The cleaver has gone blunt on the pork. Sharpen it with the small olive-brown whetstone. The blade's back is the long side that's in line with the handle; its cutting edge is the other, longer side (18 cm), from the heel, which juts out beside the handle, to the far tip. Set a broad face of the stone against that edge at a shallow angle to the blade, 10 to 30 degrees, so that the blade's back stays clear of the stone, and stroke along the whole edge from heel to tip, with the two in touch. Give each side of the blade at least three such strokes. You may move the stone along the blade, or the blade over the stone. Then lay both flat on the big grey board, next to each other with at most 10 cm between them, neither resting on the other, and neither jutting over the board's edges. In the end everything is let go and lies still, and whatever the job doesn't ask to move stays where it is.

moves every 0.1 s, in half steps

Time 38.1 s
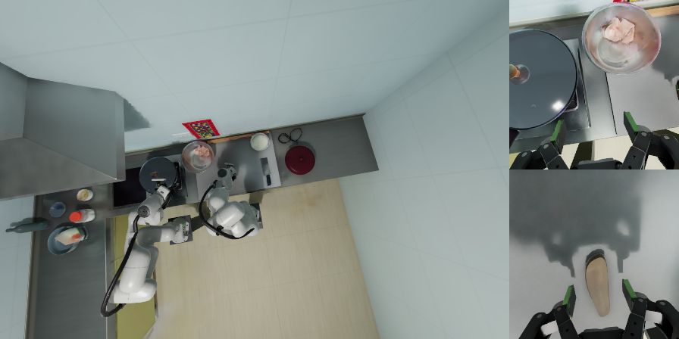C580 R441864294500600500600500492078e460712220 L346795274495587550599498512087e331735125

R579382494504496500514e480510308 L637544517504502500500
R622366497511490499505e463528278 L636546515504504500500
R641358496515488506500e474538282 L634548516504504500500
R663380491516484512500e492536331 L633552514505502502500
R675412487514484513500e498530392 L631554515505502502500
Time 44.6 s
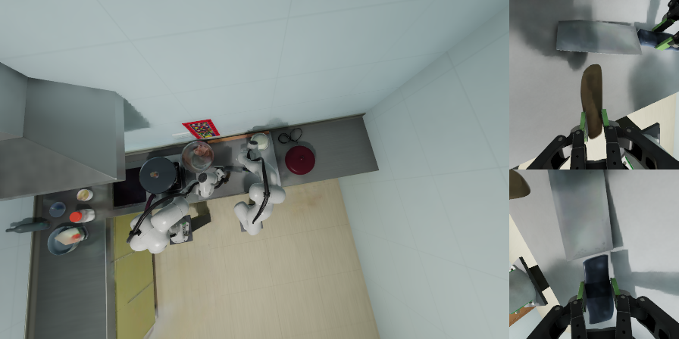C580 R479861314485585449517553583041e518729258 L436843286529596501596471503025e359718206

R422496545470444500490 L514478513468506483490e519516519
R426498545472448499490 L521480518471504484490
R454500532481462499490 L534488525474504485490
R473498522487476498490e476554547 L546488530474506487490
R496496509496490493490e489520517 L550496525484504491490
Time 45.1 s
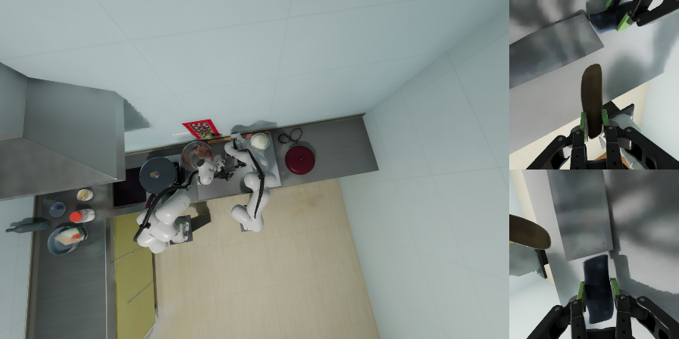C580 R464861322507574434490567574041e509746278 L443839290540589477592461507025e365723213

R504500503500496488490 L540502519494502497490e542534511
R504504500501498490490 L519500506e526514493
R505502502502500495490 L505496502
R504502503 L498496505
R504504503 L496496505
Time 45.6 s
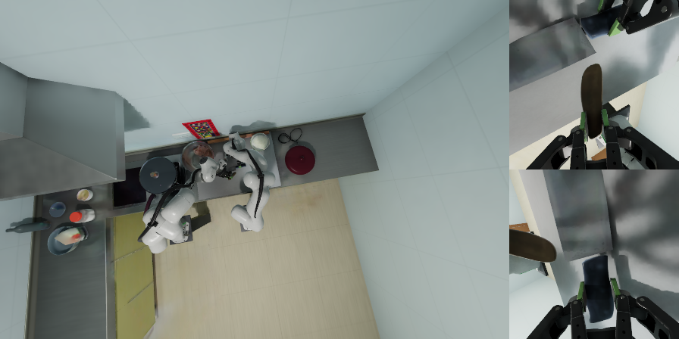C580 R465861322511574434492567574041e508747279 L446839292541588475591460508025e370728214

hold
hold
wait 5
Le523510483
Le544522464
L504502500e559532454
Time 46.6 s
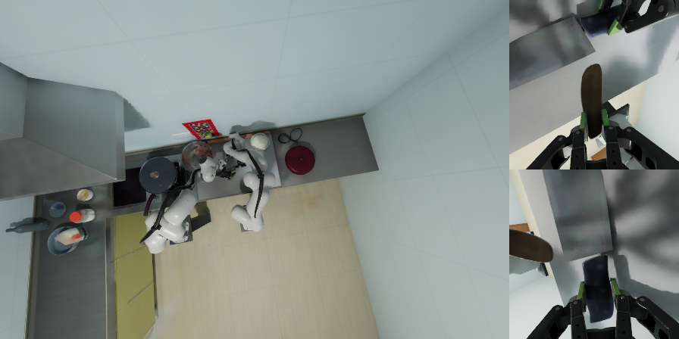C580 R465862322511574434492567574041e508747279 L446839292541588475591460508025e374730210

L505504502e558538457
Le557542458
L508492493e559548450
L515490494e562554446
L511490496
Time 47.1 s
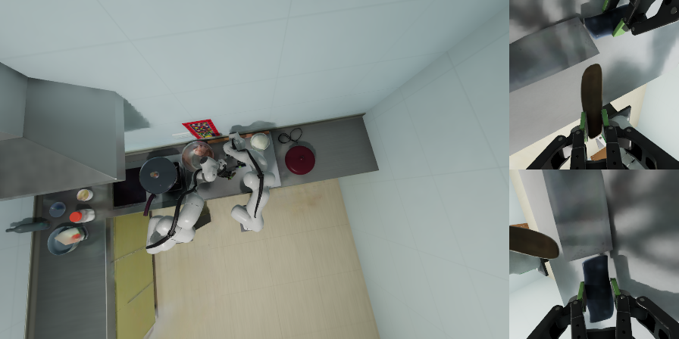C580 R465862322511574434492567574041e508747279 L446841292540588475592461509025e384737204

L506486499
L504484500
L505490497
L505500497
L504502498
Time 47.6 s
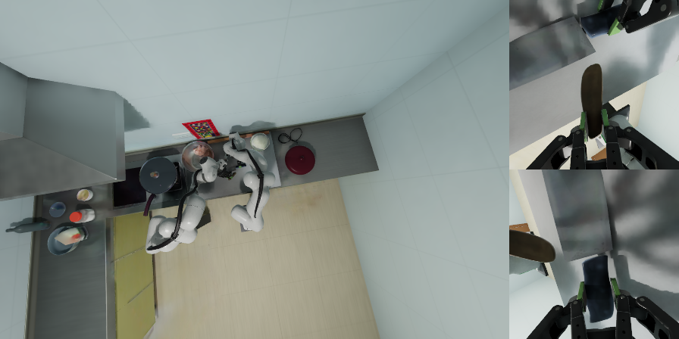C580 R465862322511574434492567574041e508747279 L447839292541588475591460508025e387740201

hold
L498496501
L502500499
hold
hold
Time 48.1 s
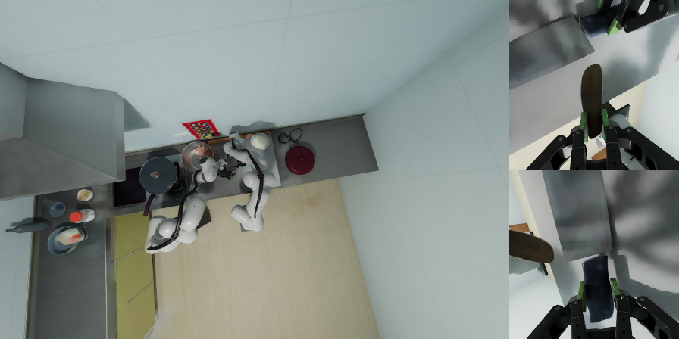C580 R465862322511574434492567574041e508747279 L446839292541588475591460507025e387740201

L510524526500496500490
L518548549
L513538552
L503506535
L486480508504498500490
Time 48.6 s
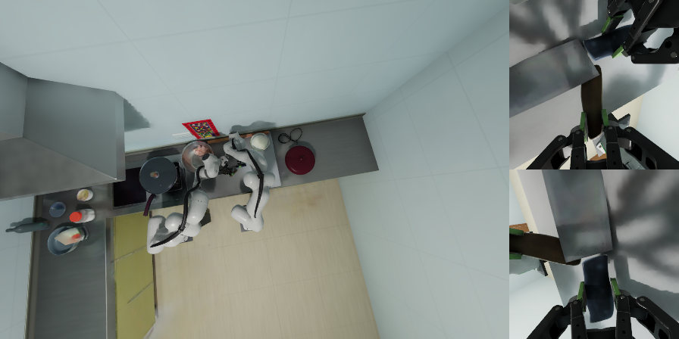C580 R465862323511575434492567574041e508747279 L448845300541588476591460509025e390747207

R500498496 L472490499510494501490
R500498496 L452506487512494500490
L442506481509496500490
L432502480506496499490
L430502481506498499490
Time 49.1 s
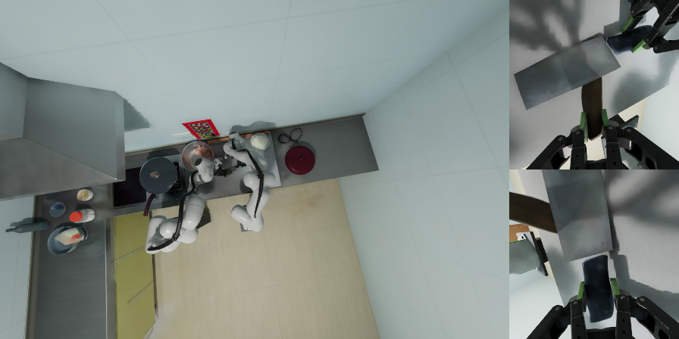C580 R465862322511574434492567574041e508747279 L435846297542589484591459510025e387740200

L432504480506498499490
L432504480504498500490
L435502481504498500490
L435502481
L432504480503498501490
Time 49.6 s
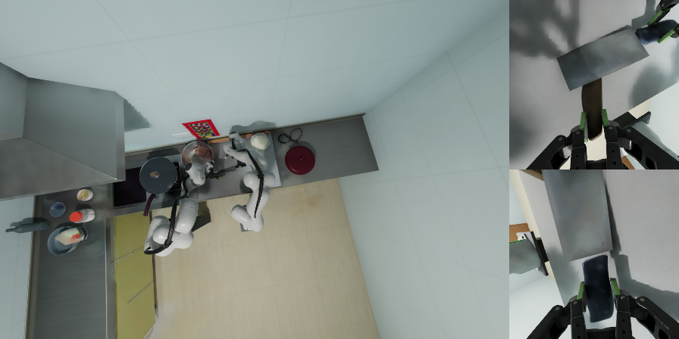C580 R465862322511574434492567574041e508747279 L419847293542590488591459510025e383734195

L429504479503498501490
L431504478504498500490
L432504476506498499490
L446500477
L461494478
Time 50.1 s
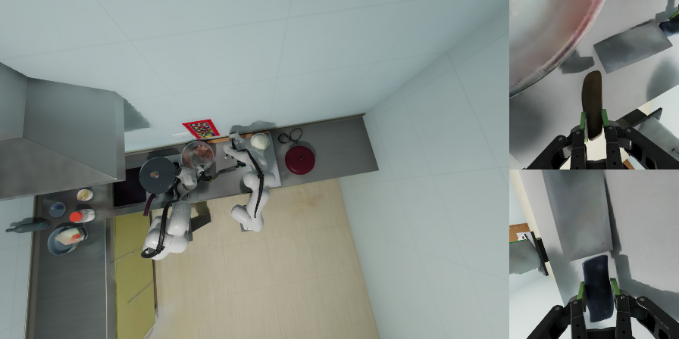C580 R465862322511574434492567574041e508747279 L401848287543590492590458510025e378729188

L509466475507498505490
L545442469514496508490
L611454469537492521490
L638488482554488532490
L661516503564484538490
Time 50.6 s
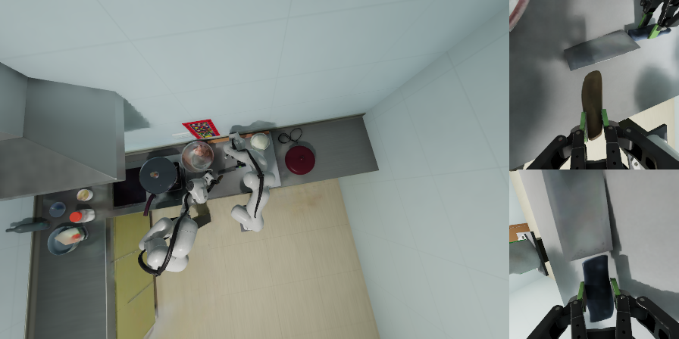C580 R465862322511574434492567574041e508747279 L423840282526594523596472505025e381736164

L662526514561482533490
L635516552542486523490
L614510563525492516490
L564512572508496507490
L532526567
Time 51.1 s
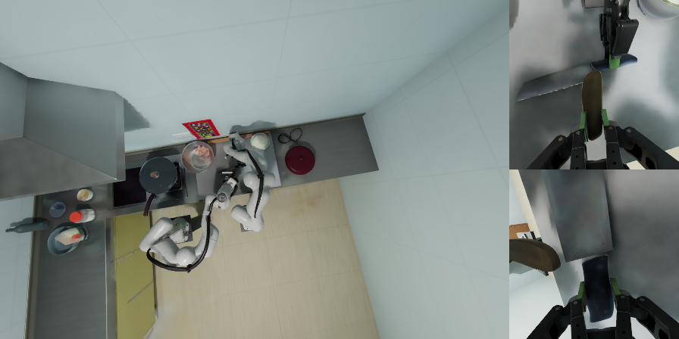C580 R465862322511574434492567574041e508747279 L451845294509586550599485507025e396766157

L503536530
L507526505
L497512486496502500490
L476506490491502500490
L450506488487502500490
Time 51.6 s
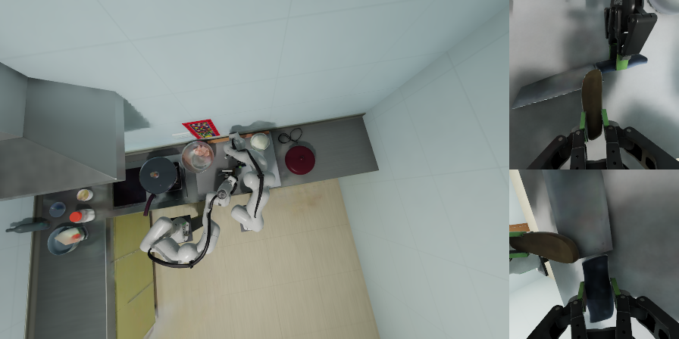C580 R465862322511574434492567574041e508747279 L449849296509588547599486507025e397766161

L439506481488502500490
L434506475491502500490
L433506473493502499490
L435508476492502498490
L431508478492502498490
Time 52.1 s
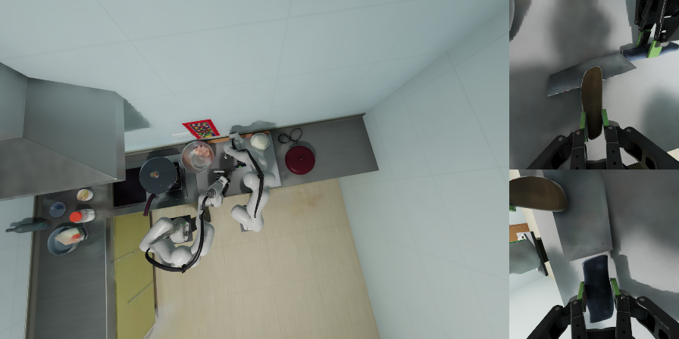C580 R465862322511574434492567574041e508747279 L432851291511591540599485507025e393757158

L433506477491502500490
L435506476491502500490
L435506476491502500490
L430508477490502499490
L429506475490502499490
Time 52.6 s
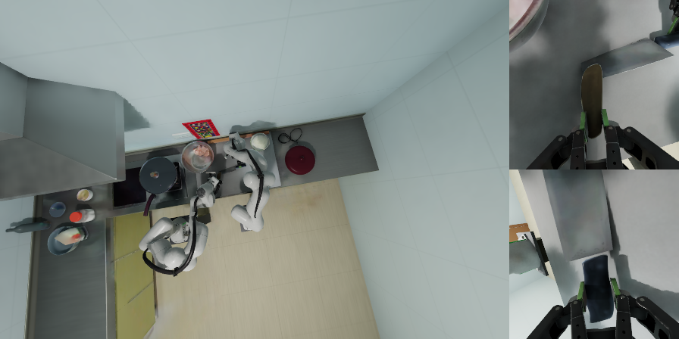C580 R465861322511574434492567574041e508747279 L416852287511593534599486507025e389749158

L432506476490502499490
L447502474493502499490
L462500473
L509478463495502496490
L546460455489504492490
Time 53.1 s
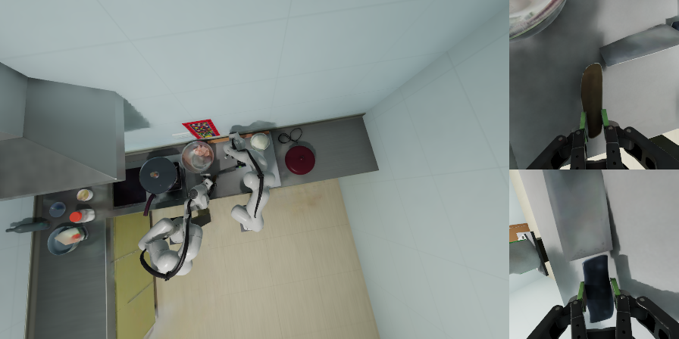C580 R465861322511574434492567574041e508747279 L405852280513595529599485507025e384743155

L591446487467508481490
L607446528449512473490
L617452577442514468490
L614466584447514470490
L581496540469510485490
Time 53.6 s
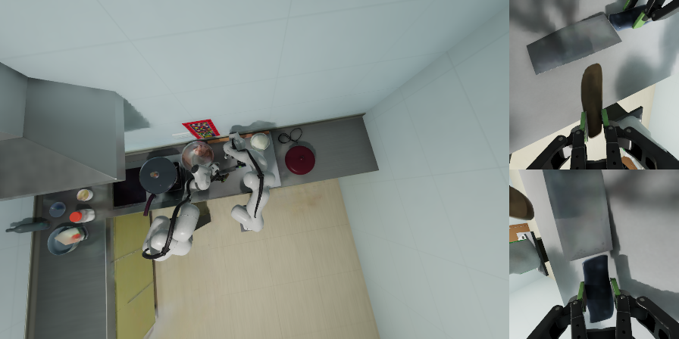C580 R465861322511574434492567574041e508747279 L433838287538591485592463508025e383733188

L579518532483506493490
L593518533485504492490
L569510531487504493490
L515506524
L494492494
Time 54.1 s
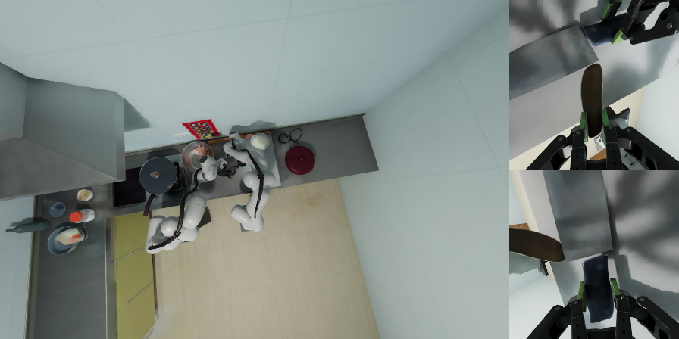C580 R465861322511574434492567574041e508747279 L447841294542588476591459509025e388742203

L504494486
hold
L497502504
hold
L504498498
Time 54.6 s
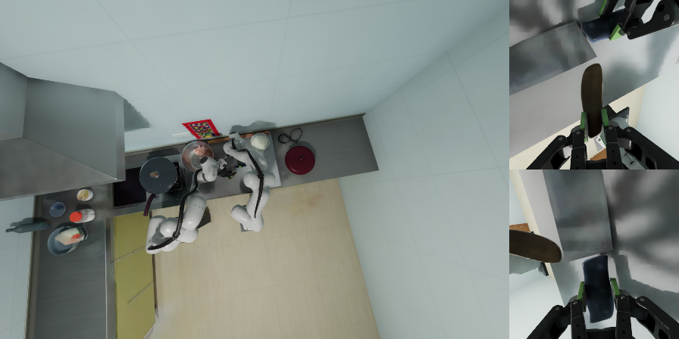C580 R465862322511574434492567574041e508747279 L447840293541588476591460509025e388742202

hold
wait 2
L508516519
L517534539
L511528544
L500506534
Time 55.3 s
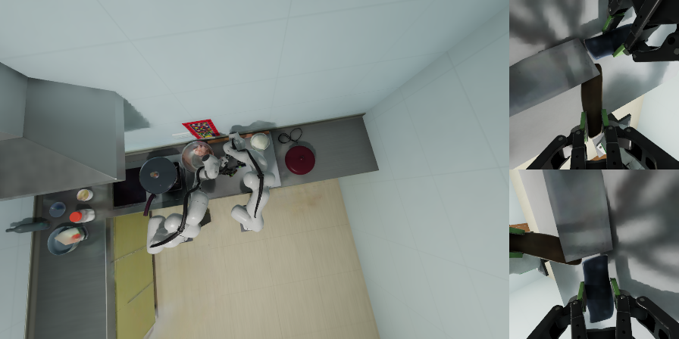C580 R465862322511574434492567574041e508747279 L448845299541588476591460509025e390746206

L485486510504498500490
R503500496 L475492500510496501490
R504500495 L454506486512494500490
R504500498 L440508482509496500490
L431504483506496499490
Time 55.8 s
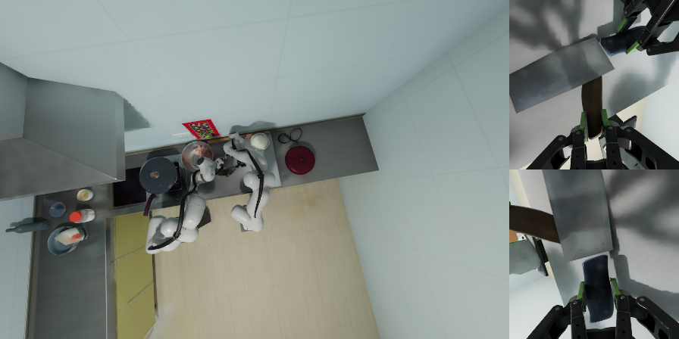C580 R465862322511574434492567574041e508747279 L440845298541589482591460509025e388742202

L434502484506496499490
L433504482507498501490
L434504479506498499490
L435504481
L433504482504498498490
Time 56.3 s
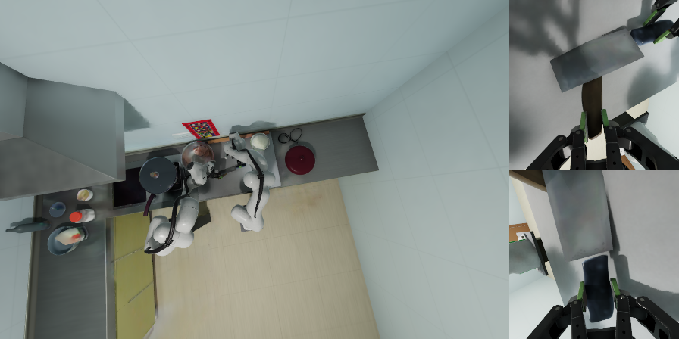C580 R465862322511574434492567574041e508747279 L421847293542590487591459510024e383734195

L433504482504498500490
L432504480
L434502479504498500490
L430504481506496499490
L446498480
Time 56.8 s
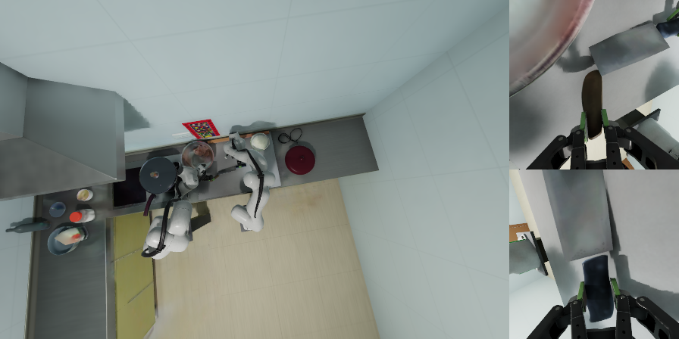C580 R465862322511574434492567574041e508747279 L404848289542590491591459511024e379729192

L462492480
L510464476507500505490
L545442471514498508490
L611454474537492521490
L638486486556486531490
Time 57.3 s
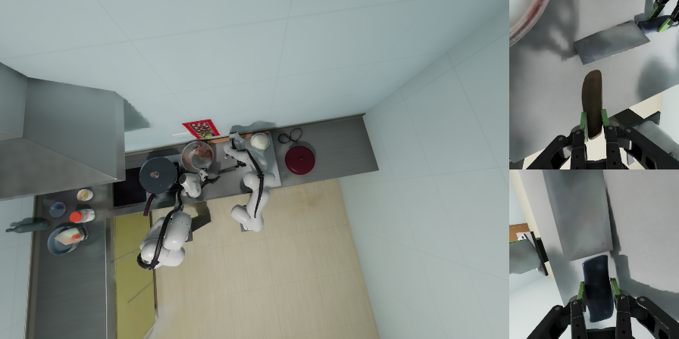C580 R465862322511574434492567574041e508747279 L414839283533594510594466507024e377730173

L661516503566484537490
L665524515562484534490
L639516550544488522490
L616506567526492515490
L564510572508496507490
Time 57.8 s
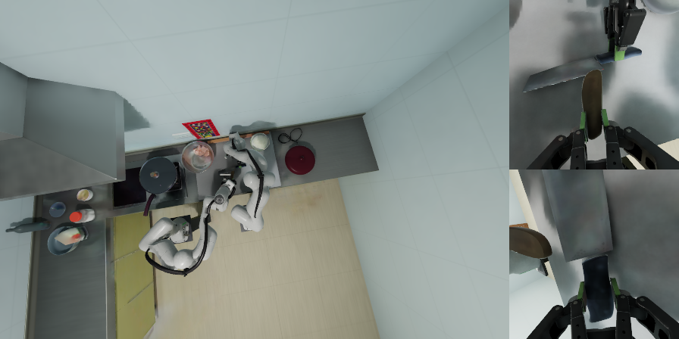C580 R465862322511574434492567574041e508747279 L448844288510586550599485506024e393763153

L533524564
L507534533
L507526508
L495514487497502499490
L476504490493502499490
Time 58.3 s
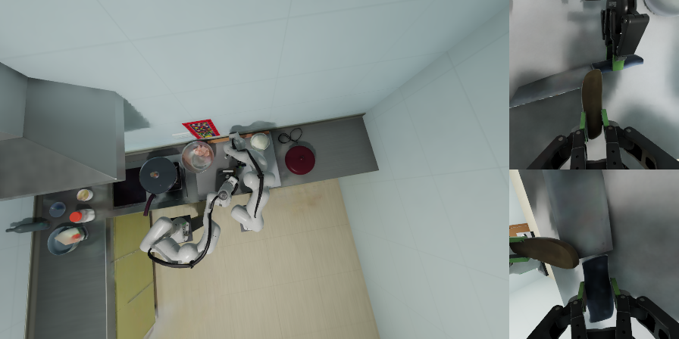C580 R465862322511574434492567574041e508747279 L451849296509587549599486507024e397767160

L451506486488502500490
L442504481487502498490
L435506476490502499490
L435506476493502499490
L435506476493502499490
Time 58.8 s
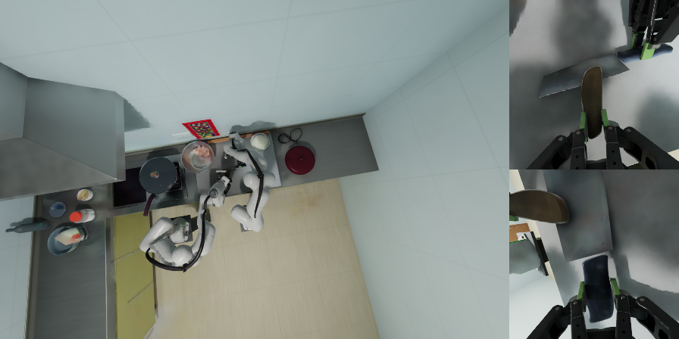C580 R465862322511574434492567574041e508747279 L437850292510590542599486507024e394759159

L433506477493502499490
L433506477492502498490
L434506479493502499490
L434506479493502499490
L433504477491502500490
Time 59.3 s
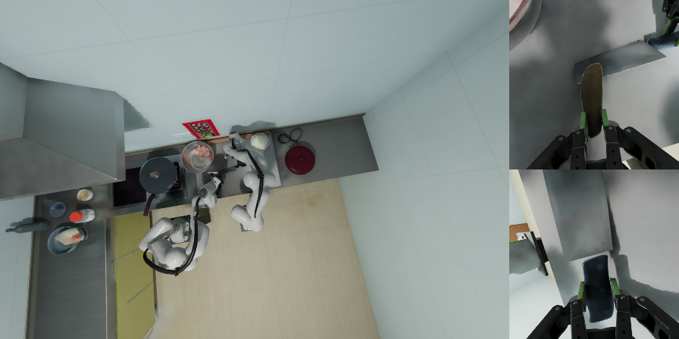C580 R465862322511574434492567574041e508747279 L418852286510593535599486507024e389750157

L433504477490502499490
L431504478490502499490
L446502477495502498490
L463498474
L512474464495502496490
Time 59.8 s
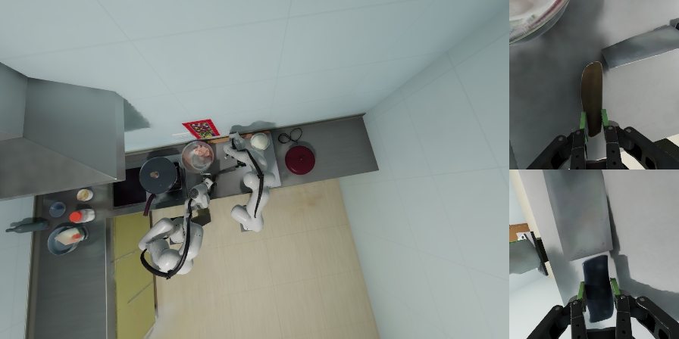C580 R465862322511574434492567574041e508747279 L405852280512595529599486507024e384742159

L547458456489504492490
L592444489466508480490
L608444530450512470490
L619448581443514467490
L615462585448514471490
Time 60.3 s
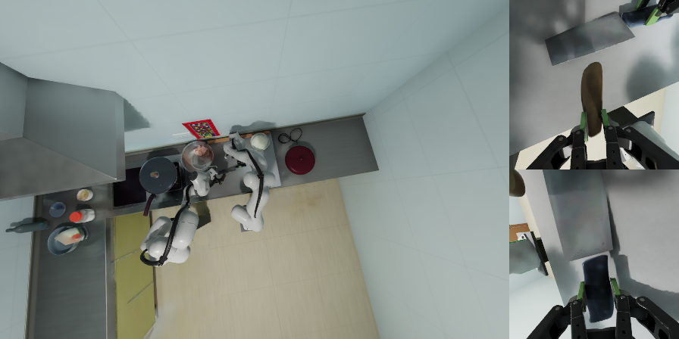C580 R465862322511574434492567574041e508747279 L426839282532595497594468507024e381731177

L581496540469510485490
L580518534482506492490
L593518536485504490490
L570510532489504492490
L518506524
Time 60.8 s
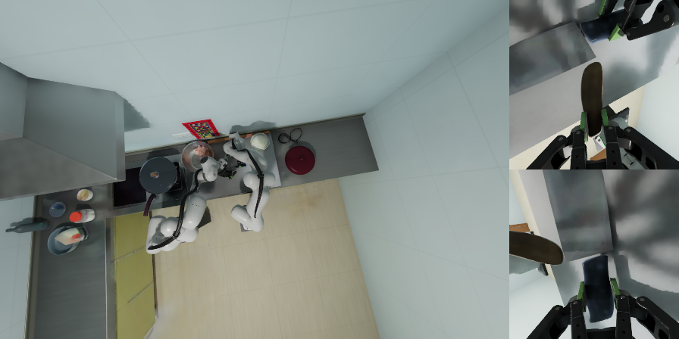C580 R465862322511574434492567574041e508747279 L447841294541588476591460509024e388741202

L494494494
L503496489
L500504500
L497504504
hold
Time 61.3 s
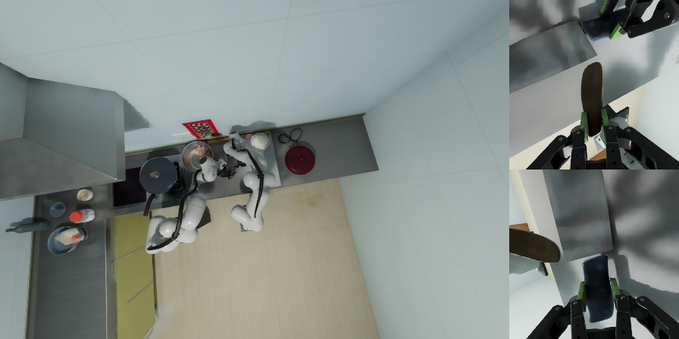C580 R465862322511574434492567574041e508747279 L446840293542588476591459509024e388741201

hold
hold
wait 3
L509516520
L517534539
L511526544
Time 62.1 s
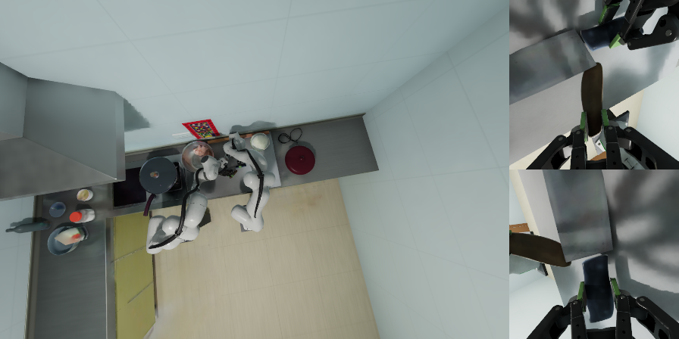C580 R465862322511574434492567574041e508747279 L448844297542588476591459509024e389744204

L498504533
L484484509504498500490
L472492499510494501490
L452504487511494503490
L439504481510496501490
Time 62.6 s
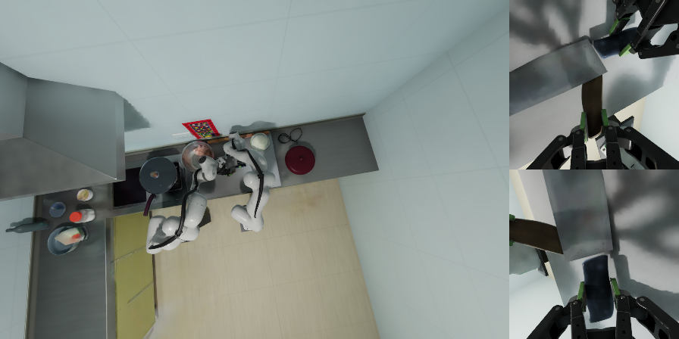C580 R465862322511574434492567574041e508747279 L444845299541589481591460509024e389743203

L432500480506496499490
L430502481506496499490
L430504481504496500490
L432504480504498500490
L432502480504498500490
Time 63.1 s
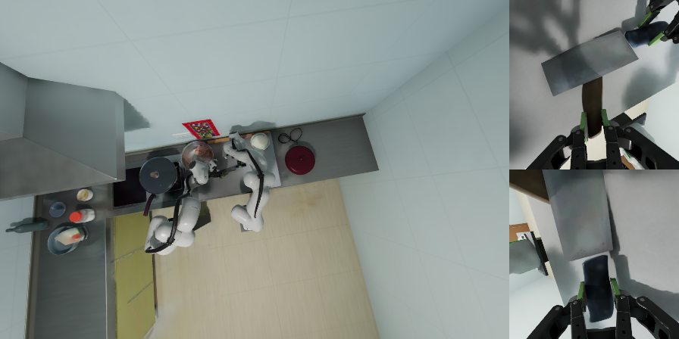C580 R465862322511574434492567574041e508747279 L424846294542590487591459510024e384735196

L434504479
L431504478504498500490
L428504477
L428504477504496500490
L430504477504496500490
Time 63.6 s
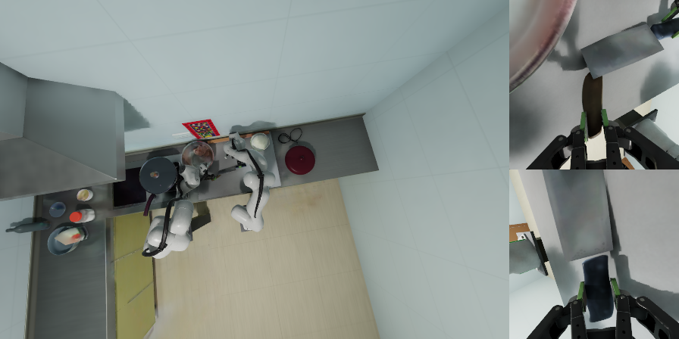C580 R465862322511574434492567574041e508747279 L408847290542590490591459511024e380730193

L446500477
L462492475
L508466473507500505490
L543444465514498508490
L608458468537492521490
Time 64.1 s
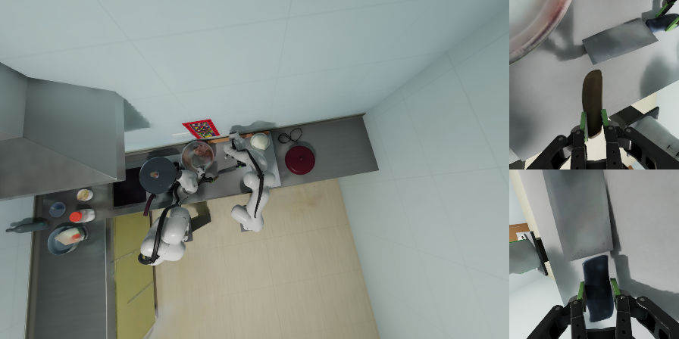C580 R465862322511574434492567574041e508747279 L408840284539592500592461508024e376729179

L635490481556486531490
L659518500565482535490
L663526511562484534490
L633518548541488525490
L614508563525490516490
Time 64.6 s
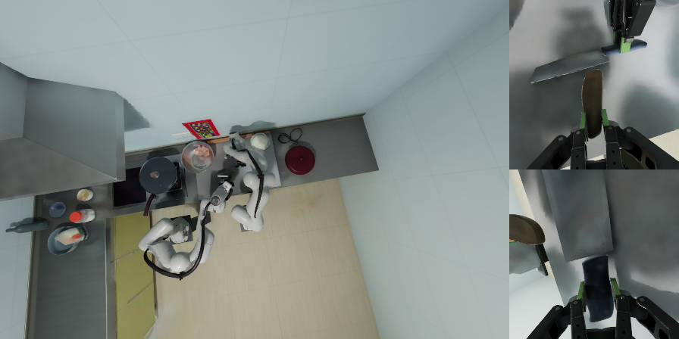C580 R465862322511574434492567574041e508747279 L443843284512587547599484505024e390760150

L562510571507494505490
L531522565
L504534532
L506526506
L494512485497502499490
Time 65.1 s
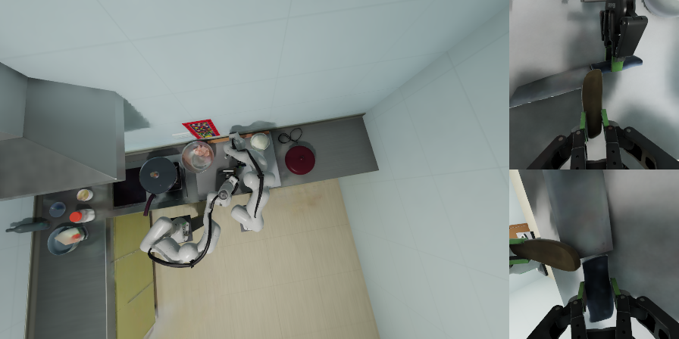C580 R465862322511574434492567574041e508747279 L452849296509586550599486507024e398768161

L474504487493502499490
L450504484488502500490
L439504481488502500490
L432506476491502500490
L432506476491502500490
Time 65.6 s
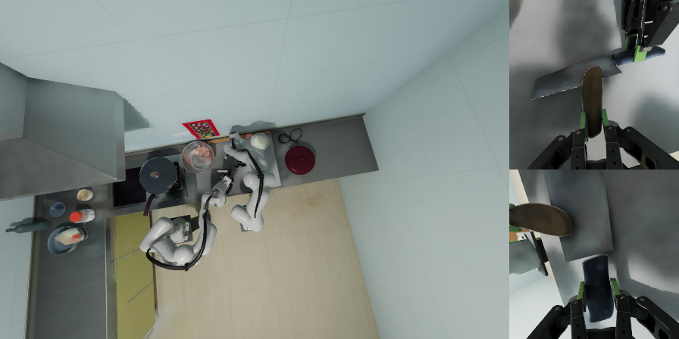C580 R465862322511574434492567574041e508747279 L439850292510590543599486507024e395760159

L432506476492502498490
L430506477492502498490
L430504477493502499490
L432504476491500500490
L432504476491500500490
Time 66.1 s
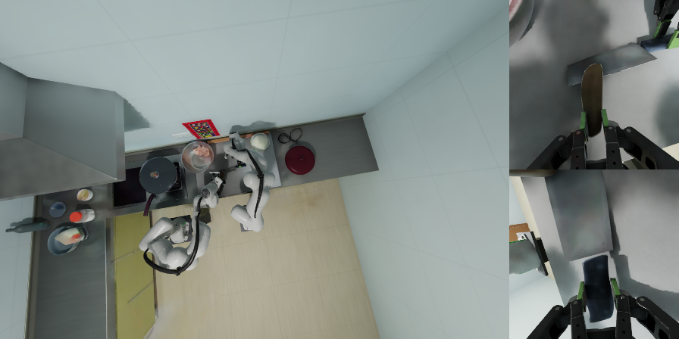C580 R465862322511574434492567574041e508747279 L422851287511593536599486507024e390751157

L430506477490502499490
L429506475490502499490
L429506475490502499490
L444502473493502499490
L461498474
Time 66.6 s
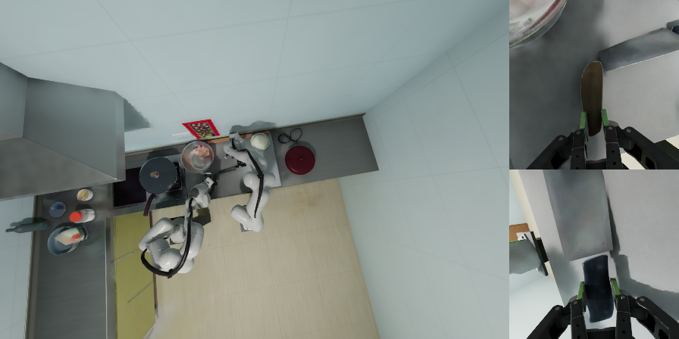C580 R465862322511574434492567574041e508747279 L405852282512595529599486507024e385743158

L508478461495502496490
L545460453489502492490
L589446483467508481490
L604444528449512473490
L614450579442514468490
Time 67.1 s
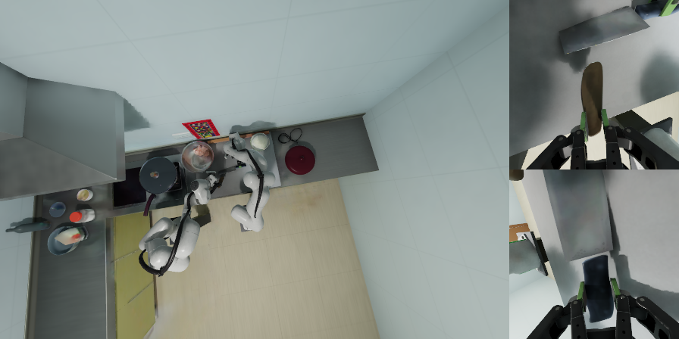C580 R465862322511574434492567574041e508747279 L423841279529596503595471507024e381735167

L610464586448514471490
L580496538469510485490
L578518530482506492490
L592518534484502491490
L567512532487502493490
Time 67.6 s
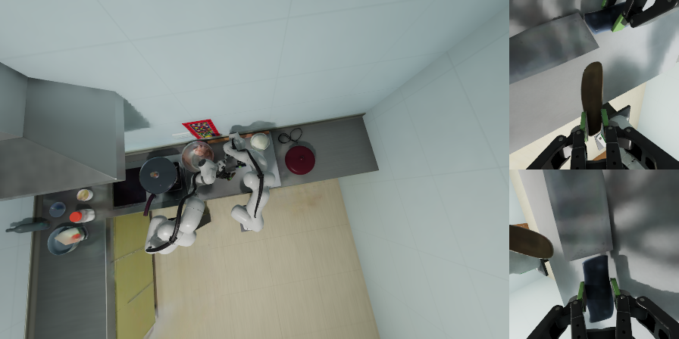C580 R465862322511574434492567574041e508747279 L446840292541588477591460509024e386738198

L516506521
L495494491
L502492487
hold
L495502503
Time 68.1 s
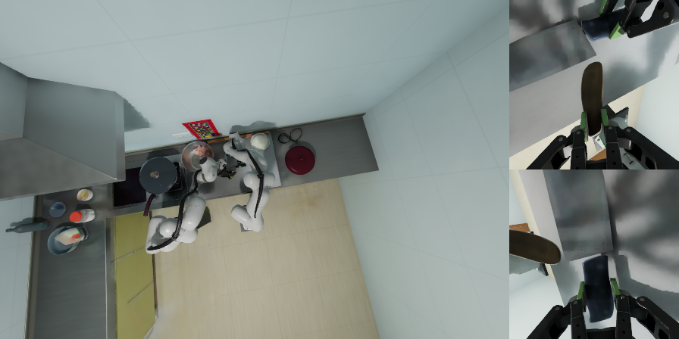C580 R465862322511574434492567574041e508747279 L447840293542588476591459510024e387740201

hold
hold
hold
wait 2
L508516519
L517534539
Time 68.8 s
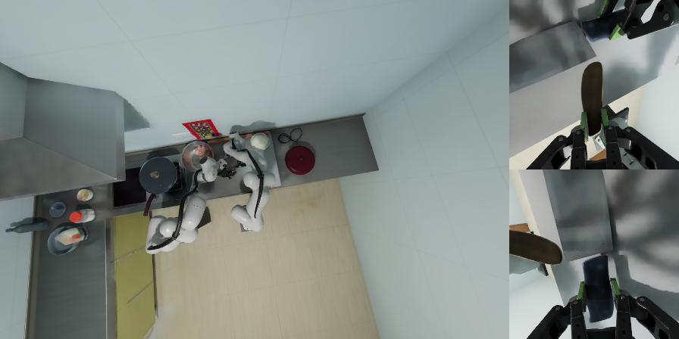C580 R465862322511574434492567574041e508747279 L447841294542588476591459509024e388741202

L511528544
L500506534
L485486510504498500490
L473492501510496501490
L453506489512496500490
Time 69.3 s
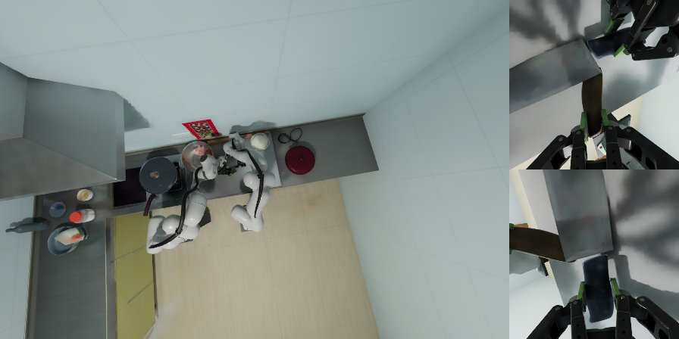C580 R465862322511574434492567574041e508747279 L445844299541589480591460509024e388743205

L440508482510496501490
L433504482506496499490
L433502482506498499490
L433504482506498499490
L432504480504498500490
